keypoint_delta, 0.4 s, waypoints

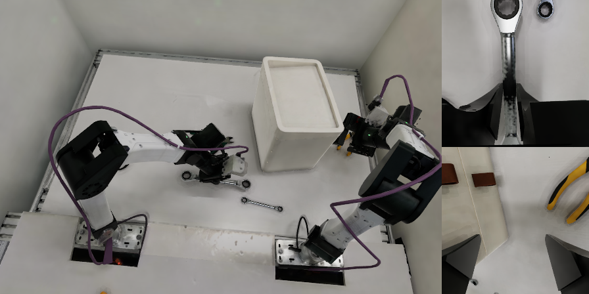R 425 796 437, -29 77 57, 90 42 -12, 90. L 11 855 327, 55 83 -11, -12 -6 -99, 17. Camera 896, 2 89 46, 100 -2 0

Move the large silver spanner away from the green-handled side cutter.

R500500500 L509512503521488519519484485
